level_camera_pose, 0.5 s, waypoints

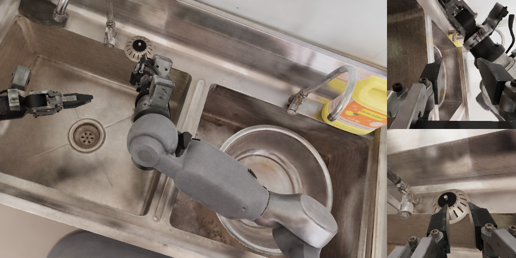R 39 785 429, -3 51 86, 98 16 -7, 24. L -94 732 285, 96 16 25, 20 -97 -16, 39. Camera 863, 18 94 30, 98 -19 0
R510696357497551586598516493024 L476683321596516525520403484039

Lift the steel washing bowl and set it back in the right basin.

R518684349493551586591538485025 L480684320595519525523404486040
